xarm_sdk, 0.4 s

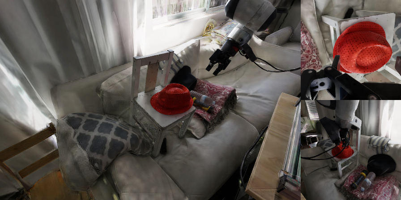R 474 -70 478, 25 54 -80, 20 78 59, 84. Camera 253 614 892, 52 -54 -67, -74 -67 -4
arm.set_servo_cartesian([473.7, -69.7, 478.3, 143.7, 4.8, 162.2])
arm.set_gripper_position(846)

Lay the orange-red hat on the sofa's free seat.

arm.set_servo_cartesian([552.1, -97.0, 358.5, 121.8, 2.5, 163.8])
